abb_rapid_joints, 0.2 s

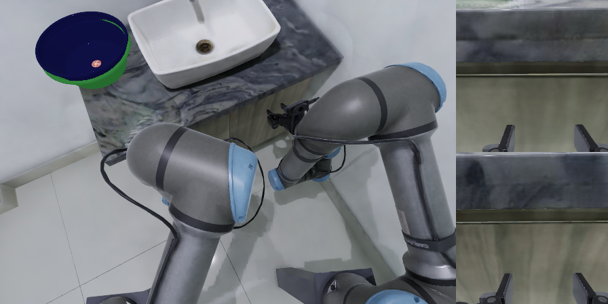R joints -75 -155 -115 58 97 356, 669 -235 -101, 80 32 -50, 37 -93 0, 60. L joints -117 -153 -118 48 131 -31, 544 80 -101, 80 33 -50, 38 -93 0, 59. Camera 155 4 752, 38 -4 -93, -9 -100 0
T_ROB_R: MoveAbsJ [-75.1,-155.1,-114.8,58.1,96.8,355.9], vmax, fine, tool0;
T_ROB_R: g_MoveTo 59.9;
T_ROB_L: MoveAbsJ [-116.6,-153.3,-118.2,48.1,130.6,-31.1], vmax, fine, tool0;
T_ROB_L: g_MoveTo 59.3;

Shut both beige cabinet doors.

T_ROB_R: MoveAbsJ [-75.2,-152.9,-116.6,57.9,96.9,355.8], vmax, fine, tool0;
T_ROB_R: g_MoveTo 59.8;
T_ROB_L: MoveAbsJ [-117.1,-151.1,-119.6,47.1,131.0,-31.5], vmax, fine, tool0;
T_ROB_L: g_MoveTo 59.9;
